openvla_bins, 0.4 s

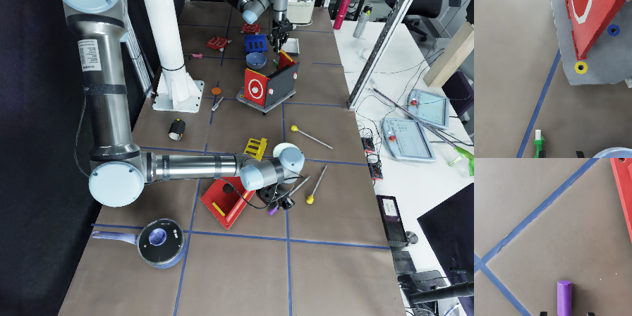R 155 180 1015, -3 58 81, -67 -61 42, 41. L 240 -649 1509, 5 66 75, -96 24 -15, 30. Camera 1024, 1 -57 -82

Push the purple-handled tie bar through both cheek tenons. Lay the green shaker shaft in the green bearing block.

128 128 128 128 128 128 117 130 123 146 133 125 129 88
